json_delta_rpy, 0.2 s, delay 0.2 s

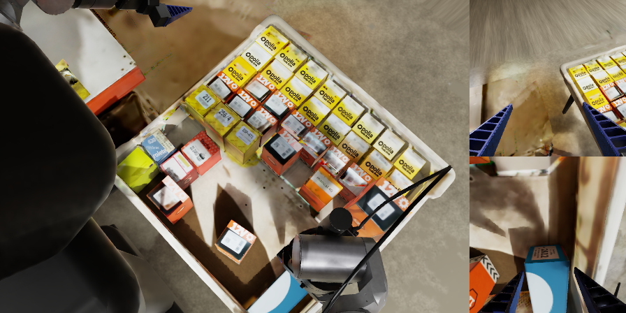R 263 -263 70, -4 -1 -100, 5 -100 1, 72. L 443 321 245, 80 -21 -56, -26 -97 -1, 103. Camera 147 -193 1104, 17 20 -96, 75 -66 0

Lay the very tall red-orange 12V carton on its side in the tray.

{"right": {"position": {"x": 42.3, "y": 1.3, "z": 30.6}, "rotation": {"roll": 0.7, "pitch": -12.7, "yaw": -0.6}, "grip": 0.85}}
